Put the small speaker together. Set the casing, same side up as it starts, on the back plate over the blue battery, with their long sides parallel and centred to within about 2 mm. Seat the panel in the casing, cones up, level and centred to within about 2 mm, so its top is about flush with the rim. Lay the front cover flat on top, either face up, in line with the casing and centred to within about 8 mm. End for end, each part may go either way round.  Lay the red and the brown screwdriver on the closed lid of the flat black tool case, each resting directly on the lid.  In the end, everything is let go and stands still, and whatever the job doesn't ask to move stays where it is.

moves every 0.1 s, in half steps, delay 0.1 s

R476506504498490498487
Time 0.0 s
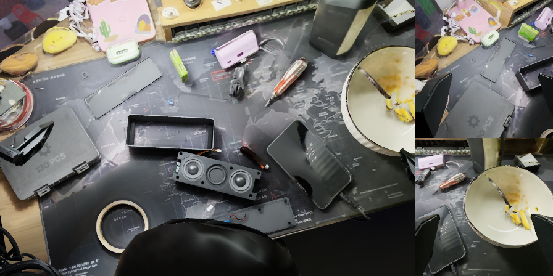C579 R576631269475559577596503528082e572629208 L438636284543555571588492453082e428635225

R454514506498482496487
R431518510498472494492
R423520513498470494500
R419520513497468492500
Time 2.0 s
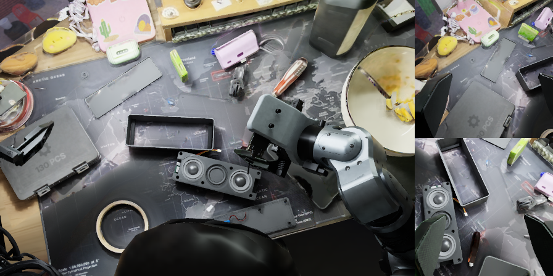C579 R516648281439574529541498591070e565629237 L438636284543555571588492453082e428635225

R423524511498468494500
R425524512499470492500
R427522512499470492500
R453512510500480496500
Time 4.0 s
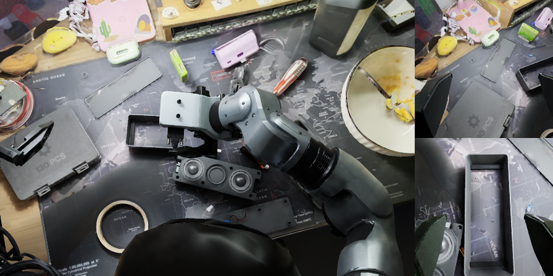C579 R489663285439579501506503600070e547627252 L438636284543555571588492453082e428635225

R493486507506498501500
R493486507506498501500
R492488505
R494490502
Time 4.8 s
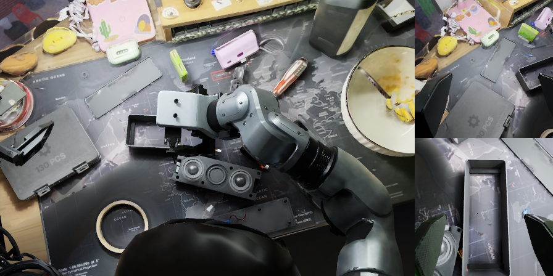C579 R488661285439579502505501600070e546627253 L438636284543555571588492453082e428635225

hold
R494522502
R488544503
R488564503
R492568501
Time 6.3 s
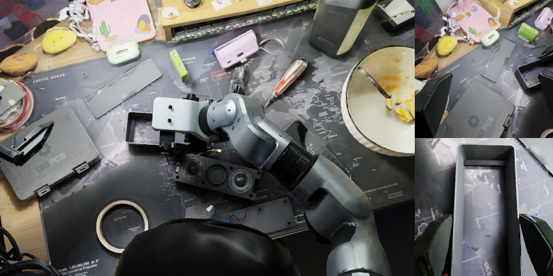C579 R485673287438579504505500600059e542630251 L438636284543555571588492453082e428635225

R502436496
R494418499
R494440499
R496470498
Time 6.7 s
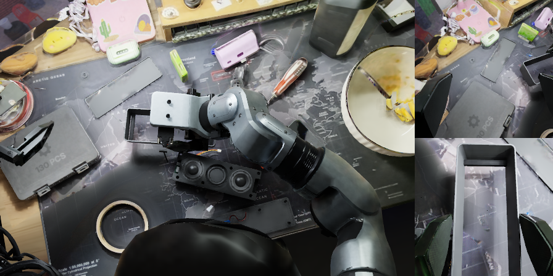C579 R486665286440580503506500600059e543628253 L438636284543555571588492453082e428635225

R496486500
R496488502
R496488502
R496488502
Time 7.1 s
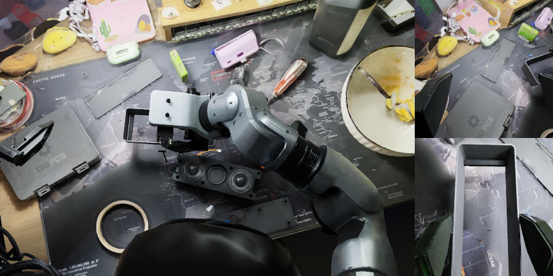C579 R486663286440580503506501600059e543627253 L438636284543555571588492453082e428635225

R496490502
R498494502
hold
hold
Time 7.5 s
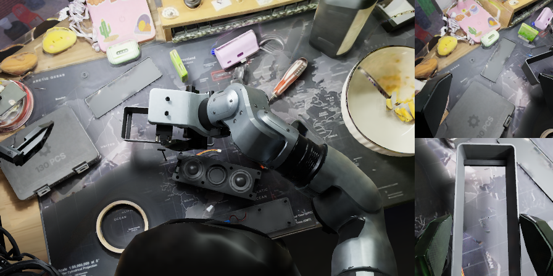C579 R485662286439579502506501600059e544627253 L438636284543555571588492453082e428635225

hold
R516498481502494500490
R533498463502490500490
R545498444500486500490
R547500434498484500490
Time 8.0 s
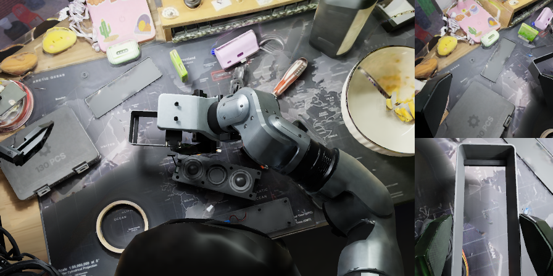C579 R490662283439579502503500600059e548627251 L438636284543555571588492453082e428635225

R546498430498484500490
R546498430498484502490
R546496430498484502490
R547494434500484502490
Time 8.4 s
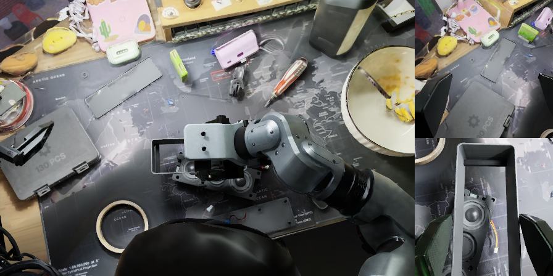C579 R499662273440580496494501600059e559627245 L438636284543555571588492453082e428635225

R542492432500482504490
R545494434500482502490
R545494434498482504490
R545494436498484502490
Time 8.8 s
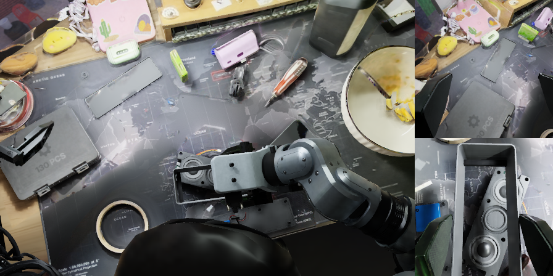C579 R508661262440580491485501599059e568625236 L438636284543555571588492453082e428635225

R528496455498490504490
R523494462500490504490
R523498462498490502490
R529502459498492500490
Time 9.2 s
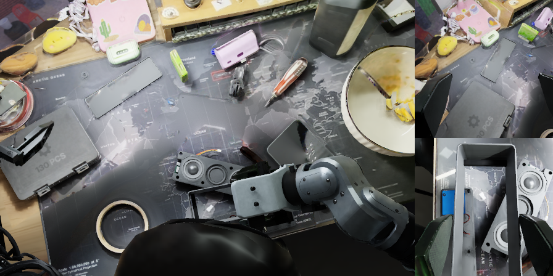C579 R514660255440579487479500598059e574621229 L438636284543555571588492453082e428635225

R519500468498494502490
R514508477
R509514483498496502490
R509520483
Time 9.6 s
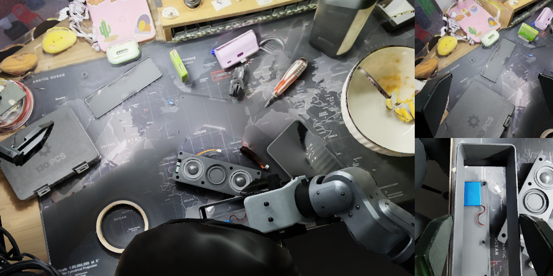C579 R517660250440578485475500597059e577618224 L438636284543555571588492453082e428635225

R513524487
R513524485
R511522487
R511522487496500496490
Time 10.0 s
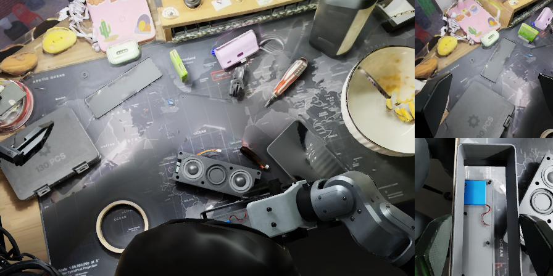C579 R518662249440578484473499596059e577619223 L438636284543555571588492453082e428635225

R509520487
R509516489
R505512490
R505510490
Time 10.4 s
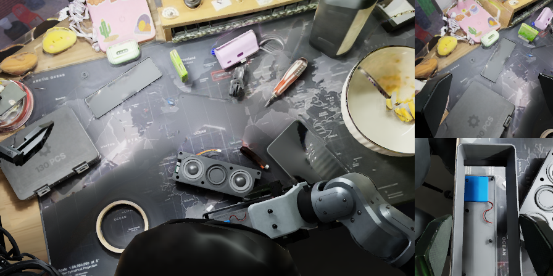C579 R519663249440579484473499596059e577619222 L438636284543555571588492453082e428635225

R505510490
R505510490
R503506494
R504504498
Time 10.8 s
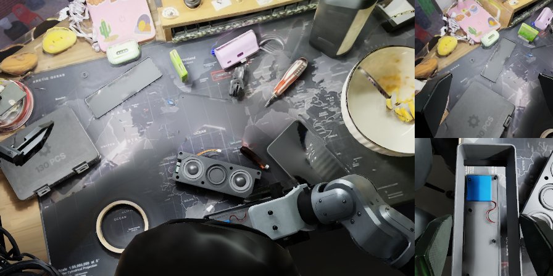C579 R519664248441579483473501596059e577619222 L438636284543555571588492453082e428635225

hold
hold
hold
hold
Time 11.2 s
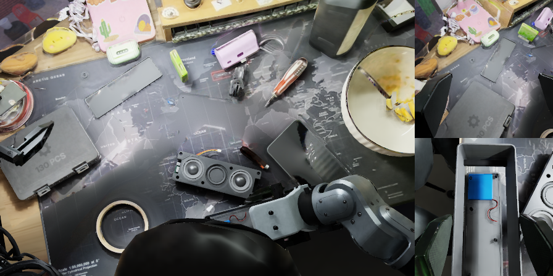C579 R520665247441579483473501596059e577619221 L438636284543555571588492453082e428635225

R500516498
R500534496
R500538496
R500530498
R498524498
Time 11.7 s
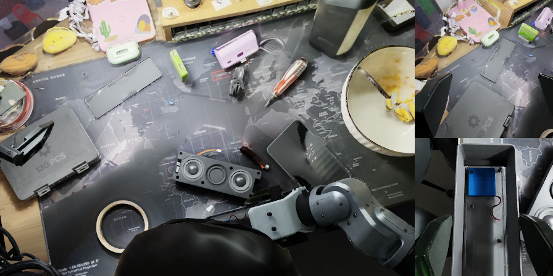C579 R520669247441579483474502596059e576621221 L438636284543555571588492453082e428635225

R498522498
R498514498
R498508500
R498504500500500500514
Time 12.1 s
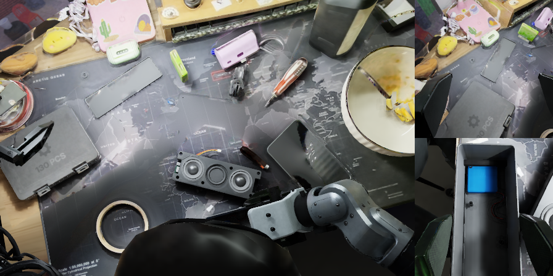C579 R520672247441579483473501596059e576622220 L438636284543555571588492453082e428635225

R498504500500500500511
R498500500500500500508
hold
hold
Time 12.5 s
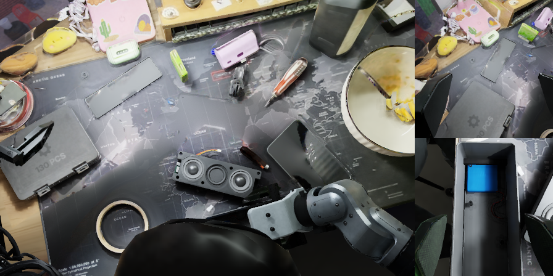C579 R520673247441579483473501596069e576622220 L438636284543555571588492453082e428635225

hold
R498482498
R498466498
R498448502
R498440502
R498440502
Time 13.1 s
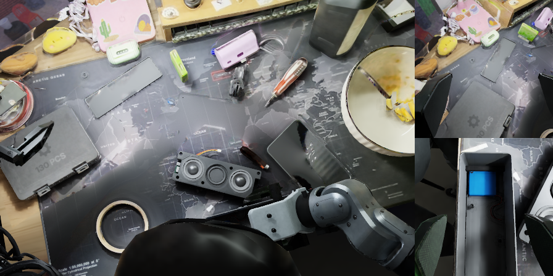C579 R520668247441579483473501596069e577620221 L438636284543555571588492453082e428635225

R498442500
R498462500
R498480500
R500494502
